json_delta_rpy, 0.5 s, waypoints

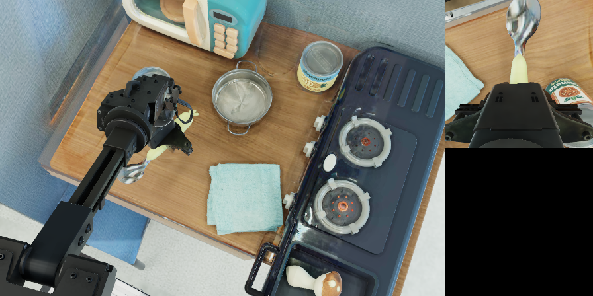R 294 67 85, 0 0 -100, 25 97 0, 21. Camera 103 -118 771, 29 15 -94, 44 -90 0

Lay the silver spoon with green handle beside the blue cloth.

{"arm": {"position": {"x": -4.5, "y": 5.0, "z": -44.6}, "rotation": {"roll": -0.2, "pitch": 0.2, "yaw": 11.6}, "grip": 0.10}}
